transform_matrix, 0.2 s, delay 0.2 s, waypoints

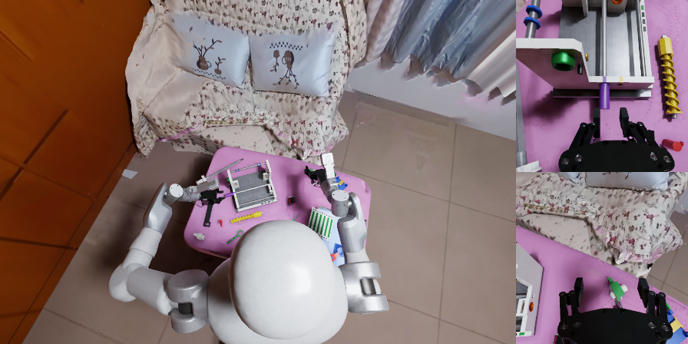R 466 -236 227, 82 9 -57, 12 -99 1, 69. L 414 202 90, 15 -69 -71, -98 -21 0, 25. Camera 46 33 1262, 37 -1 -93, -7 -100 -2
right matrix: 0.563 0.123 0.817 0.466 0.082 -0.992 0.093 -0.236 0.822 0.015 -0.569 0.227; gripper: 0.069
left matrix: 0.149 -0.977 0.150 0.414 -0.694 -0.211 -0.688 0.202 0.704 -0.002 -0.710 0.090; gripper: 0.025

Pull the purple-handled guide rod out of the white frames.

left matrix: 0.148 -0.977 0.152 0.418 -0.693 -0.212 -0.689 0.206 0.705 -0.003 -0.709 0.089; gripper: 0.024
